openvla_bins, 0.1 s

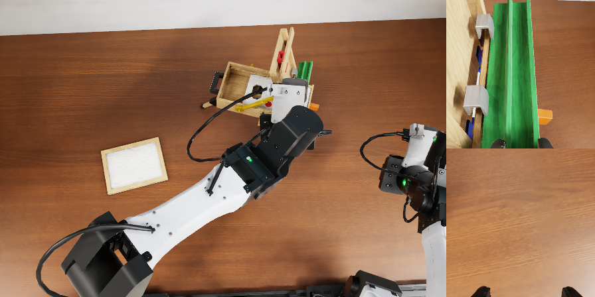R 355 38 762, 11 -21 97, 98 18 -7, 34. L 150 -79 749, 36 -56 74, 92 12 -36, 16. Camera 896, 0 -37 -93

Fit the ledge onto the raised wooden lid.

128 128 128 128 128 128 92 129 129 130 128 128 128 0
